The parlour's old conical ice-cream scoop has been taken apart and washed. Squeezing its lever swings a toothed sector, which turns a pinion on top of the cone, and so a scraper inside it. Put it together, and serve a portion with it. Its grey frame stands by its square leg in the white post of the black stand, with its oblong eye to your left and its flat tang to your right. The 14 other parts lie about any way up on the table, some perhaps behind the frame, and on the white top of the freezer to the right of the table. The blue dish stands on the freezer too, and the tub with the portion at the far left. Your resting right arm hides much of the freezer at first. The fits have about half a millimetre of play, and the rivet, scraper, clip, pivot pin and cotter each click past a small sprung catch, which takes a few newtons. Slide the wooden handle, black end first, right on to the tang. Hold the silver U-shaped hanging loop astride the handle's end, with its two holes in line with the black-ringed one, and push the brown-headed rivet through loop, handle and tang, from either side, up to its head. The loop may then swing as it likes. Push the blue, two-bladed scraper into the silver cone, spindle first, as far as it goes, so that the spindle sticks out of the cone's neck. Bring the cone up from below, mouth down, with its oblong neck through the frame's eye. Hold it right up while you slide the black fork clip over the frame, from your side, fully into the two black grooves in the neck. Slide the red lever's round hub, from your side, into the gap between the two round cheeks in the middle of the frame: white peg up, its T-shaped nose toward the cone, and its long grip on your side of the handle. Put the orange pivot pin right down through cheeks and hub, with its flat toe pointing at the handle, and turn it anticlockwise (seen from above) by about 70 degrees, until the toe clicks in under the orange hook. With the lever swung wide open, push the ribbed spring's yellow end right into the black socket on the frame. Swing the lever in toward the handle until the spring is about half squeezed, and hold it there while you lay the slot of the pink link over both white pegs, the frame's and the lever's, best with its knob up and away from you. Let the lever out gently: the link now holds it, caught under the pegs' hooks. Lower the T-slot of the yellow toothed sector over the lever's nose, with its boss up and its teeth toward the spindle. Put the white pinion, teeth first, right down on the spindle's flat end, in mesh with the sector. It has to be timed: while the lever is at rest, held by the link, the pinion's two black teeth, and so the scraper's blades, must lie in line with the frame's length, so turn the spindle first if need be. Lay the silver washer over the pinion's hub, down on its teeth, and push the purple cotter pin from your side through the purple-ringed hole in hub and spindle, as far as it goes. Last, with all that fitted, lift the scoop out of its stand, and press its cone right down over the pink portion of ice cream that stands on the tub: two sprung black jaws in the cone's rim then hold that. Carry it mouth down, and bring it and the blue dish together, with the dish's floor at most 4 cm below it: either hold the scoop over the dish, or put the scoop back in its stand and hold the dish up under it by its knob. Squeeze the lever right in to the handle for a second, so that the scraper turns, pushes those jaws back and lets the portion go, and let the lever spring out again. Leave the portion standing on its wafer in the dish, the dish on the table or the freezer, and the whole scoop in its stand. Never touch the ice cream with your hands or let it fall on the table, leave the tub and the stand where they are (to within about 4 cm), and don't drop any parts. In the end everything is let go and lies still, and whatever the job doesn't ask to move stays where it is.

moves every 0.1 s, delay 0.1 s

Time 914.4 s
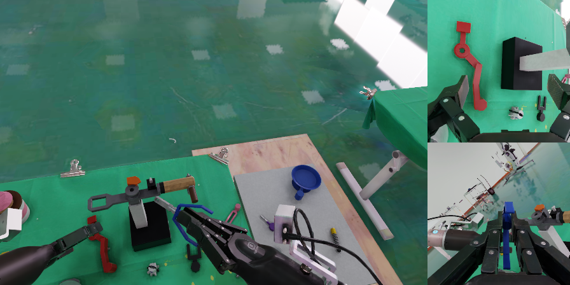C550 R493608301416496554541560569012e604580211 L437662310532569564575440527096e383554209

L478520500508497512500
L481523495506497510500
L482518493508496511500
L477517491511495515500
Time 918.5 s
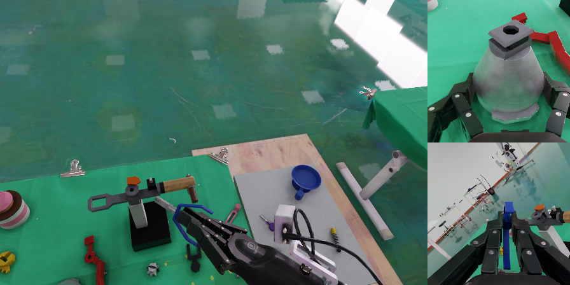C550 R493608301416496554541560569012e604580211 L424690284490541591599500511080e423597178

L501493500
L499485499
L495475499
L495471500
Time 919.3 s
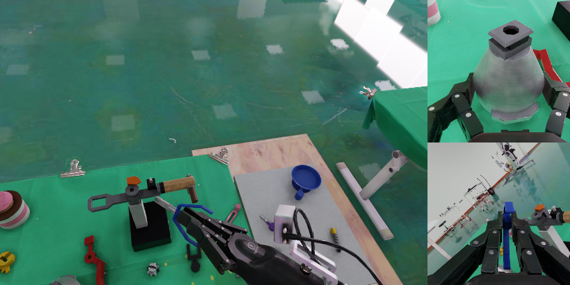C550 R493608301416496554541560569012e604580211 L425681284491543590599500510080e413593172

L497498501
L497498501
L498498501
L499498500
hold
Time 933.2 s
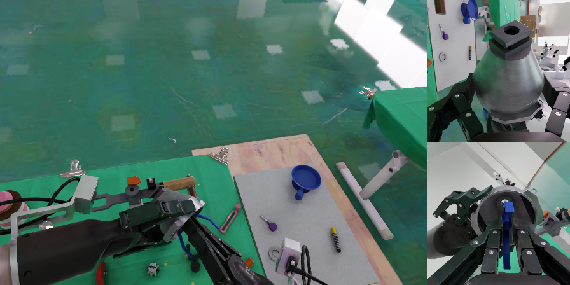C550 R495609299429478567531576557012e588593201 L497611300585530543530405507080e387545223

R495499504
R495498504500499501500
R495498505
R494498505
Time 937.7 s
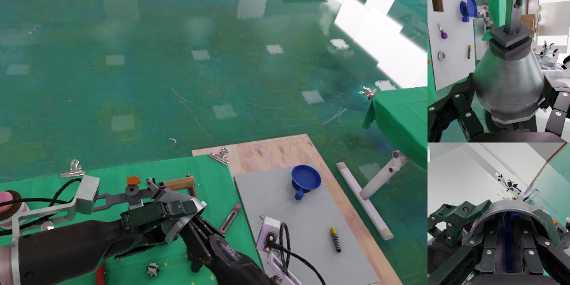C550 R488606305429477566529576558018e585595206 L498611300586530543530405507080e387545223

R512508488 L498500502
R510506490 L499500501
R510505490
R510507490
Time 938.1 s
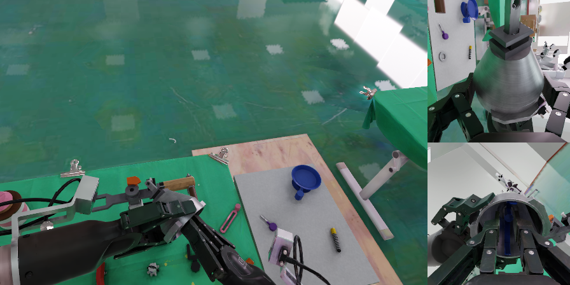C550 R493607301429477566529576558018e587594203 L498611300585530543530405507080e387545223

R508506492
R507505493
R507505493
R507505493
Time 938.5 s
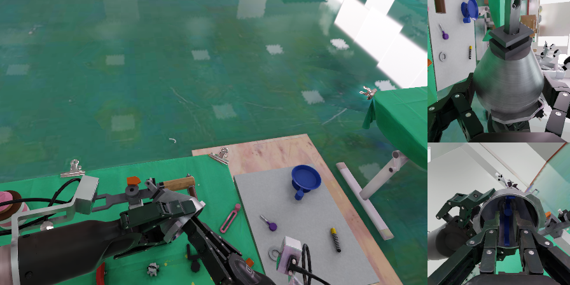C550 R495608298429477566529576558018e588593202 L498611300585530543530405507080e387545223

R506505493
R505504494
R503504496
R502503498
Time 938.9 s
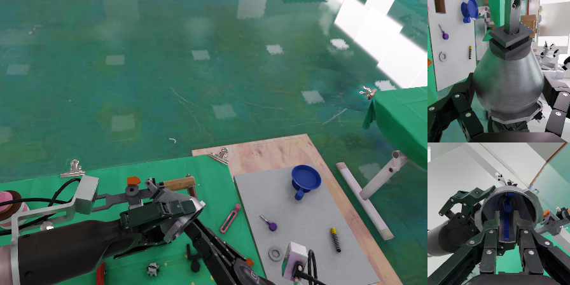C550 R497609297429477566529576558018e588593201 L498611300585530543530405507080e387545223

R501503498
R501503498
R501503498
R501503498
R500502499
hold
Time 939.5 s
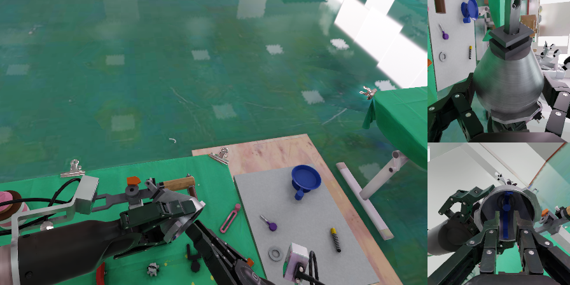C550 R498609296429477566530576558018e589592200 L498611300585530543530405507080e387545223

hold
R501516499500501493525 L496501502494497496490
R503531499500502486525 L492502503489494492490
R503525499499501489518 L493502502492495494490
R503525500500501489505 L493501502491495494490
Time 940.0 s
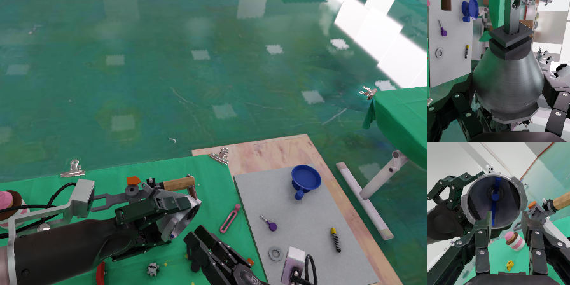C550 R498615296428484567538573558039e590591199 L496611301585529544524404516080e387546222

R503531500501501486500 L492500503488494491490
R503525499500501490500 L493501502491496494490
R503524500500501489500 L493502501491496494490
R503531500500502486500 L493499502489494491490
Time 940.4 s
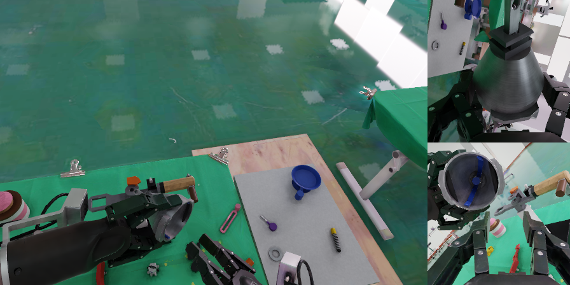C550 R499627296427497569551565557043e593590197 L493612302584527546513406532080e386547221

R503525499500501489500 L493501502492495494490
R503525499500501489500 L494502500491496494490
R503531501501501486500 L493500502488495491490
R503526499500501490500 L494501501491496494490
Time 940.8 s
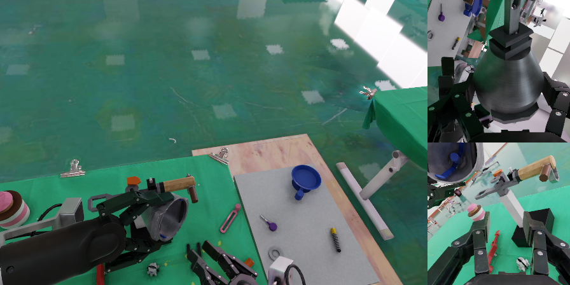C550 R501638296429509570563553556043e594588195 L490612302584525549500411546080e386548220

R502524499500501490500 L495502501491496494490
R502530500500501486500 L494500501488495491490
R501524499499501490500 L494500501492496493490
R502524499500502490500e491504488 L495501500492496493490
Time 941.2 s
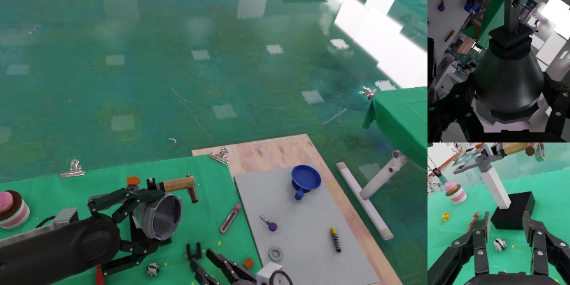C550 R502648296432520571571543556043e594588192 L488613303583524550489419557080e386548220

R502531500501502486500 L493502501488495490490
R501524499500501490500 L494502501491496493490
R501523499500501490500 L496501500491496493490
R503530501500502485500 L495500500488495490490
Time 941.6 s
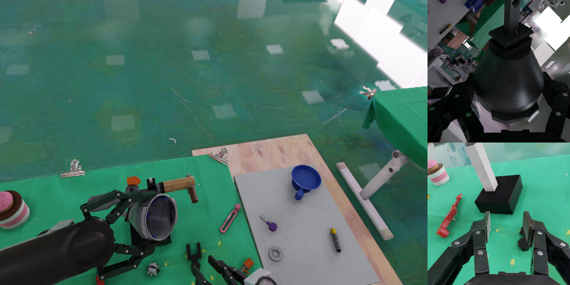C550 R503659296437531572578531555043e590590189 L486614303582522552477429566080e386550219

R500522499499502490500 L495502500492497494490
R499521500500501491500 L495502500492496494490
R502529501500501485500 L494500501488495490490
R499533504499502484500 L493502500486494488490
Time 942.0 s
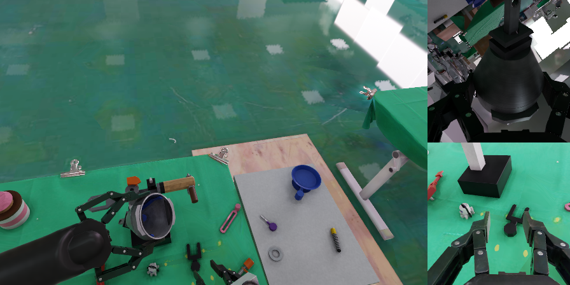C550 R505669296445540573583516554043e585592185 L484614303581521554466441574080e386551219

R495530508500502487500 L492503501486494488490
R494517507500501493500 L493503499486494488490
R495503504 L493503500486494488490
R497497502 L493503500486494488490
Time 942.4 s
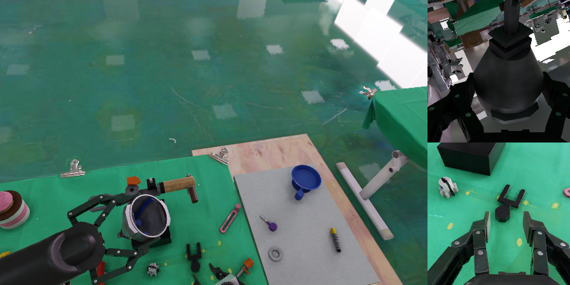C550 R505681298455551573585500552043e574596183 L480615303580518558449469580080e386553217

R498498501 L492504501487494488490
R498499501 L492504501487494488490e500509493
R498499501 L493504500487494488490
L492503501487494488490
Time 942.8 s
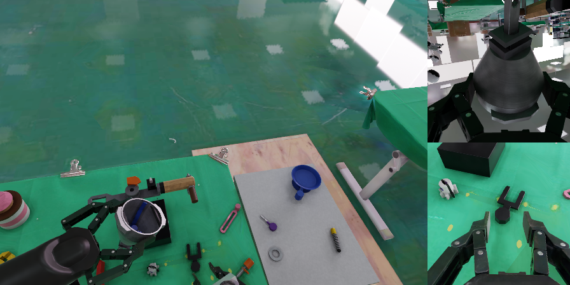C550 R505681298455551573585500552043e574596183 L477617303578517561440492579080e386555216

L491504501487494487490
L492505501487494487490
L494506500487494487490
L494505500487494487490
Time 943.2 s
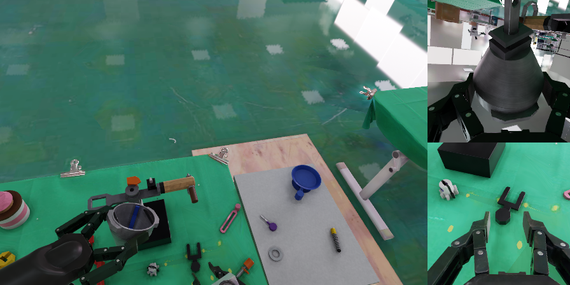C550 R505681298455551574585500552043e574596183 L473619304574515565433522571080e387558214

L493506500487494487490
L492506500488494487490
L492506500488494487490
L493507500487494487490
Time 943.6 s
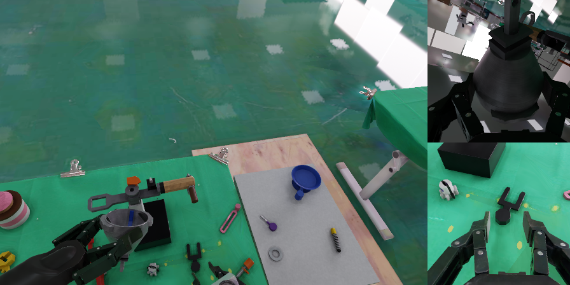C550 R505681298455551574585500552043e574597183 L470622304571514569434548558080e388561212

L493507501487494487490
L493508500488494486490
L493508500489494486490
L494509500488494487490
